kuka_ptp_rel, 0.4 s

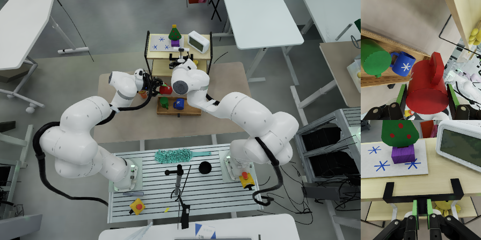R joints -8 -14 46 -122 -54 145 86, 545 -55 336, 85 -10 -52, -11 -99 1, 19. L joints -39 -11 13 -138 -66 137 -3, 451 71 190, 9 -77 -63, 44 -54 72, 61. Camera -149 -4 1176, 35 -2 -93, -9 -100 -2

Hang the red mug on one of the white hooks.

R: PTP_REL {A1 0.83, A2 -1.91, A3 -0.32, A4 -1.12, A5 1.49, A6 -0.04, A7 -0.36}
R: GRIP(33.9)
L: GRIP(21.1)
